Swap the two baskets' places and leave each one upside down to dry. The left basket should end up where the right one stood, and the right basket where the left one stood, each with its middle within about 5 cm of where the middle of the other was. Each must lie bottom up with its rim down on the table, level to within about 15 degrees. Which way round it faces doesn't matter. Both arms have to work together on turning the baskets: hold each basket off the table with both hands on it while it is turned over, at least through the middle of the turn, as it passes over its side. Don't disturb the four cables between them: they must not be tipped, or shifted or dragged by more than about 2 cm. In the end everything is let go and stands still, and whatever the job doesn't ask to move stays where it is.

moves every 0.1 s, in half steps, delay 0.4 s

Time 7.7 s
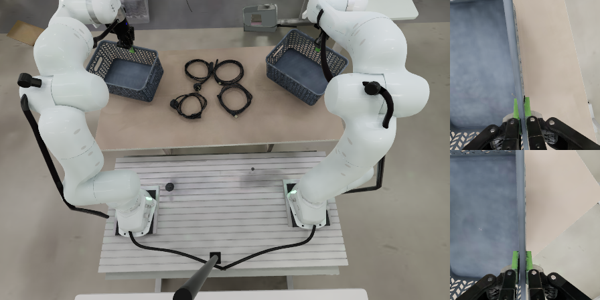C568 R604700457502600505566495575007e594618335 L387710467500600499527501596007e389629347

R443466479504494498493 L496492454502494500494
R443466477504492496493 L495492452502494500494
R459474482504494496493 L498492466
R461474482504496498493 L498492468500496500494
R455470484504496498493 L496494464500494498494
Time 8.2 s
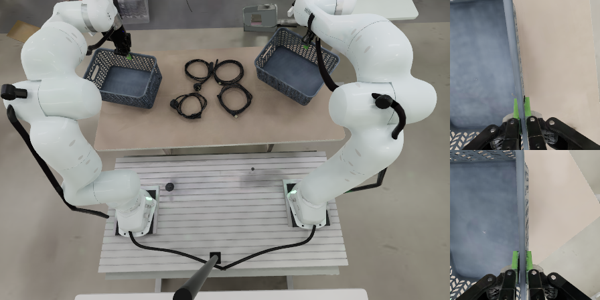C568 R588692454504600509561490579007e594615328 L385709455499600499522501598007e389622337

R439464481504494496493 L494494454500494498494
R439466477504494496493 L495490452502494500494
R447466479504494496493 L496492454502494502494
R447464481504494498493 L496494456502494500494
R443464479504494496493 L494494456500494500494
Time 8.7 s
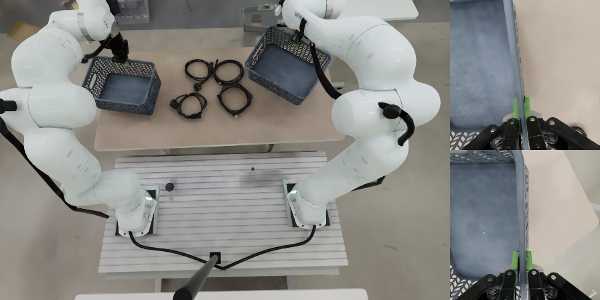C568 R576686451506599513556486582007e593614324 L384709446500600499517501598007e390618328

R443466481504494496493 L494492456
R445466479504494496493 L496492456500496500494
R447464481504494498493 L496492456502494500494
R447464481504494496493 L496494456502492500494
R445466481504494496493 L496496458
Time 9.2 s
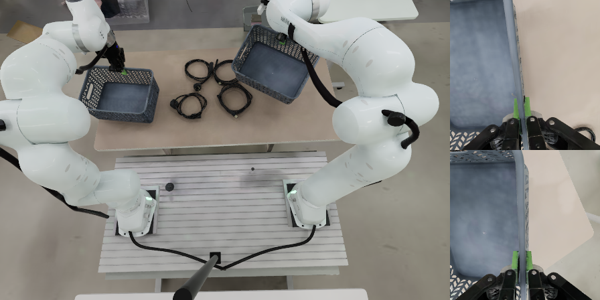C568 R560679447507598517550481585007e592613321 L383709434500600499512501599007e391614317

R443466481504494496493 L496498458500496500494
R445464485504494496493 L494500458500494500494
R447466483504494496493 L496500458500494500494
R445466483504494496493 L496502462502496500494
R445464483504494496493 L496504464502496500494
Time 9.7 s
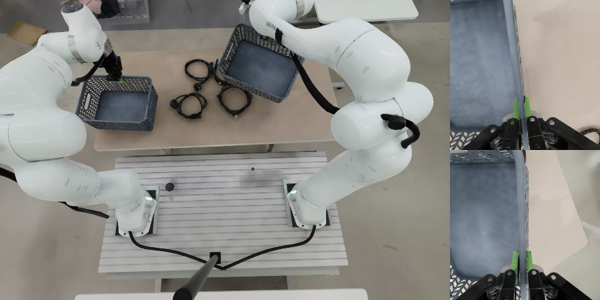C568 R543672443508597522544477587007e590613320 L382709422500600500507500600007e392611306

R447464483504496496493 L496506466500496500494
R445464483504496496493 L498510468500496500494
R447464485504494496493 L497514472
R449466485504494496493 L497516474502496500494
R451468485504496496493 L497516484
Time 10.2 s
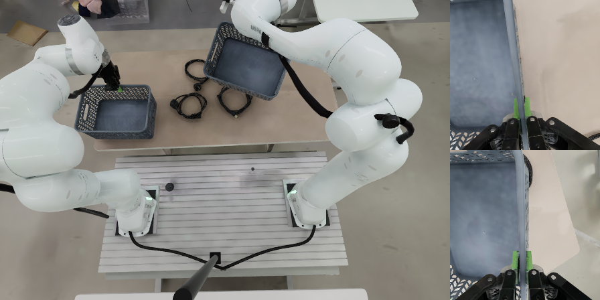C568 R526663438509596526537472589007e586614321 L380712411500600499502501600007e393611297

R457470486504496496493 L498512496
R464472490504496498493 L500512502
R486482493 L500506502
R492484496 L500508504
R488484493502498498493 L500508506
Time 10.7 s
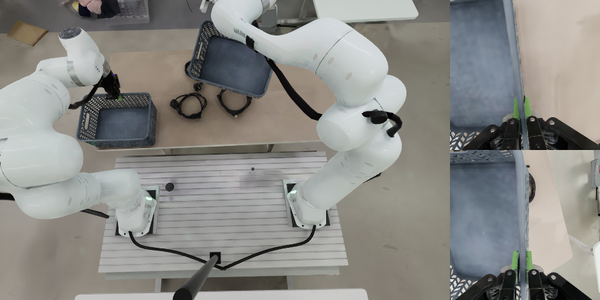C568 R513657435510595530531468590007e581615323 L380717405500600500499500600007e394611292

R480480493 L500510506
R486484491 L500510506
R492486496502500498493 L500506504
R492486496 L500506504
R490486493 L500506504
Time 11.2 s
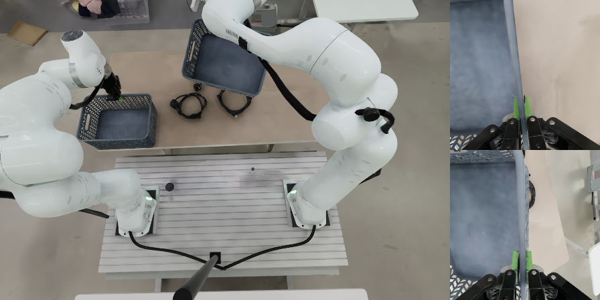C568 R505654434509594532528466590007e578616325 L379720406500600500499500600008e394611294

R492484494502500498493 L500508504
R496486496 L500506504
R500490496 L502504504
R506492498 L502500502
R506492498
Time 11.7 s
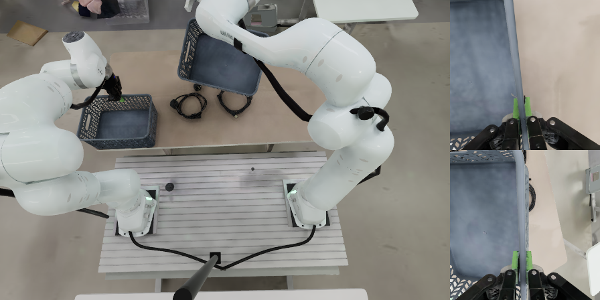C568 R502652433510594533527465590007e576617326 L379721406500600500499500600008e394611295

R506492498
R506492498
R506492498
R506492498
R504494496
R502496496
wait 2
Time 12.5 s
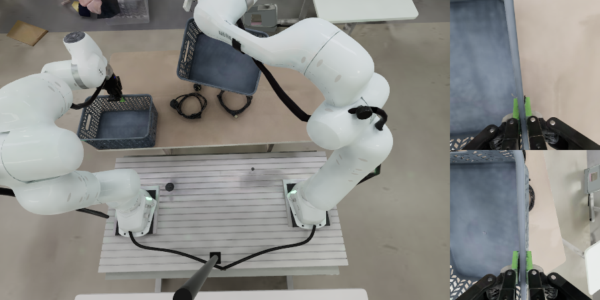C568 R502652433510594534527465590007e575617326 L380721406500600500499500600008e394611295

L500500502500500500538
L500500502500500500538
L500488500500500500537
L498474498498500500528
L506446498496498496531
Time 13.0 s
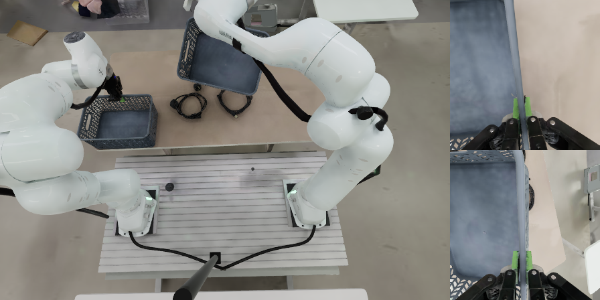C568 R502651433510594534527465590007e575617326 L380721407500600500499500600009e394611295

L514430501492496492523
L528430507487492485539
L540442510481490481531
L547454517477490477522
L549452519477490475514
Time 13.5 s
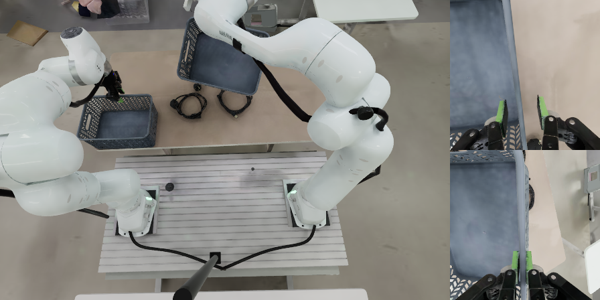C568 R502651433511594534527465589007e576617325 L381714408502600499498501600052e393611296

L549450517479488473505
L549450515479488473500
L551456517477488473500
L553458519475488473500
L555462521475488473500
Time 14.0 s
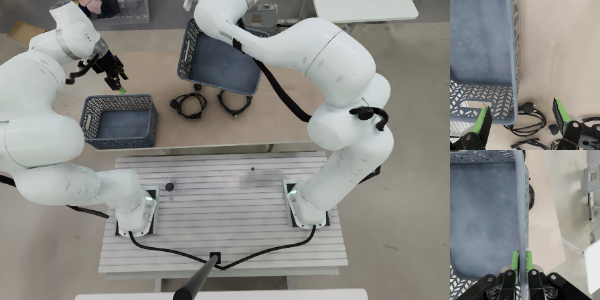C568 R502651433511594534527465589007e576617325 L393702412524596483490519598083e392612306

L555462519477488473500
L555460517477488473500
L555462517477488473500
L555464519478490471500
L555464519478490471500
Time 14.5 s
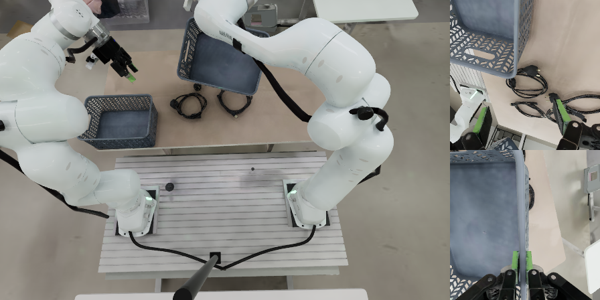C568 R502651433511594534527465589007e576617325 L406694416547584471486539591083e389614320

L553464519475488473500
L553464519477488473500
L555466519478488471500
L555468519478488471500
L555470519479490473500
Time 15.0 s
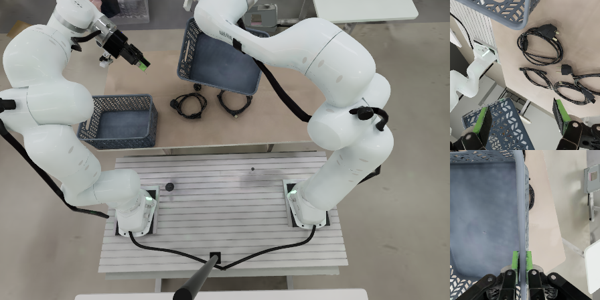C568 R502651433511594534527465589007e576617325 L422687422569562463488560579083e387619332

L555468519479490473500
L557468519478490471500
L549472515479490473500
L534478508487494481500
L528480501491494487500
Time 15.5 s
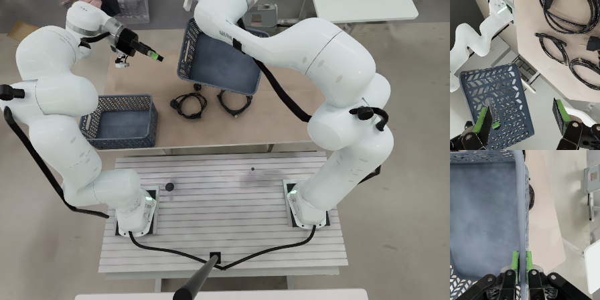C568 R502651433511594534527465589007e576617325 L437681428586534463497577564083e386624340

L526482499491496487500
L528486497493496488500
L518488497495498490500
L514486497496498494500
L512486495496500494500
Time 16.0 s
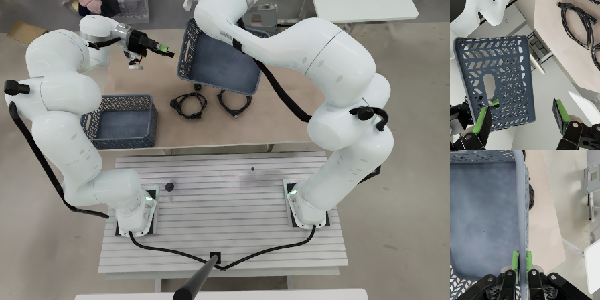C568 R502651433511594534527465589007e576617325 L449678431594511468508586551083e387626343

L514486493496498494500
L512488493496498494500
L512490493496498494500
L510488495
L504490496
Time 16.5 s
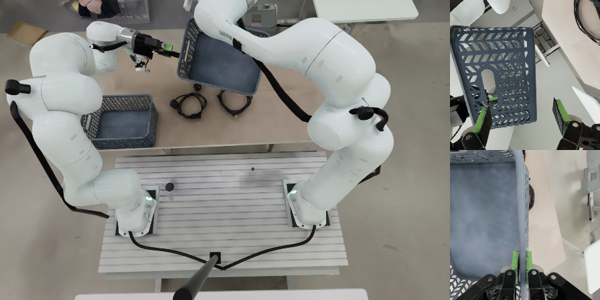C568 R502651433511594534527465589007e576617325 L453677431595503470512588547083e387626343

L498488496
L496488496
L498488496
L498490496
L498490496
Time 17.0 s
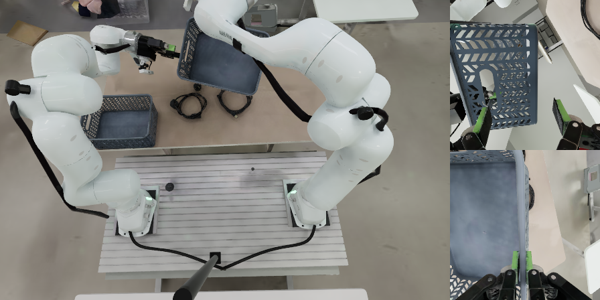C568 R502651433511594534527465589007e576617325 L455677431596501472513588545083e388625343

L498490496
L498490496
L498492496
L500496496
hold
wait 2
